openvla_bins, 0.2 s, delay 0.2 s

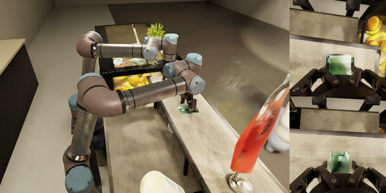R 236 67 1122, -1 82 57, -28 -55 78, 88. L 148 -92 1320, -1 82 58, -35 -54 76, 81. Camera 1019, 1 -82 -58

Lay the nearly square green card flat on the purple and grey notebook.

128 128 128 128 128 128 255 128 128 128 128 128 128 255
